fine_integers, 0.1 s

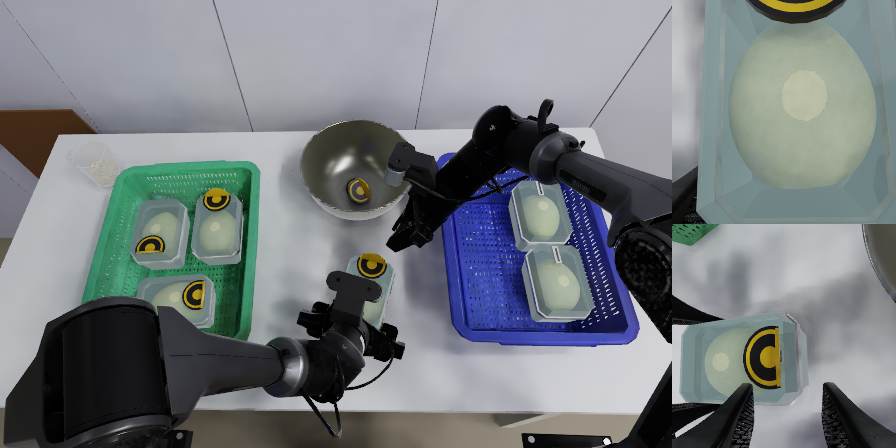R 322 -63 131, -20 55 -81, 87 -29 -41, 36. L 210 2 39, 50 -12 -86, -31 -95 -4, 81. Camera 1 5 728, 50 4 -87, 2 -100 -4
32214,-6315,13070,-21213,-13719,-1799,3605,21042,238,3901,29498,-4785,8191,8081

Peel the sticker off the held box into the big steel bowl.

31870,-5839,13658,-20895,-13900,-1718,3592,21109,354,3506,29633,-4767,8095,6755
